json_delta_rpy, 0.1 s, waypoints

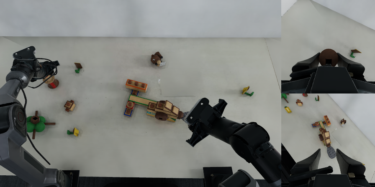R 204 -166 229, 51 32 -80, 73 -65 21, 45. L 437 429 110, 44 24 -87, 48 -88 0, 47. Camera 2 2 849, 42 1 -91, 1 -100 0

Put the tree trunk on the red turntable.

{"right": {"position": {"x": -0.6, "y": 12.3, "z": -13.7}, "rotation": {"roll": -0.1, "pitch": 0.1, "yaw": -0.3}}, "left": {"position": {"x": -0.8, "y": -3.3, "z": 18.2}, "rotation": {"roll": -0.2, "pitch": 0.2, "yaw": -0.8}, "grip": 0.03}}
